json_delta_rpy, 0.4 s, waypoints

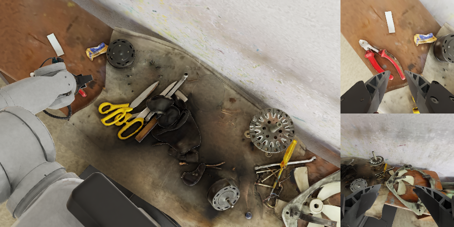R 241 -406 255, 74 31 -60, 37 -93 -3, 79. L 173 438 65, 16 24 -96, 87 -49 3, 34. Camera 114 -28 1313, 16 15 -98, 68 -73 0

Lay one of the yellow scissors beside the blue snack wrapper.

{"left": {"position": {"x": 72.2, "y": -100.9, "z": -14.6}, "rotation": {"roll": 4.2, "pitch": -3.4, "yaw": -36.0}}}
